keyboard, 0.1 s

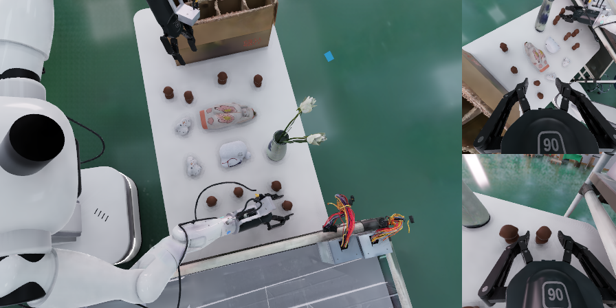R 204 1286 128, 83 48 29, 41 -16 -90, 72. L -144 1046 601, 33 84 -43, -46 -25 -85, 69. Camera 1333, 0 97 24, 100 0 0

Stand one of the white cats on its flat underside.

R> a1 s1
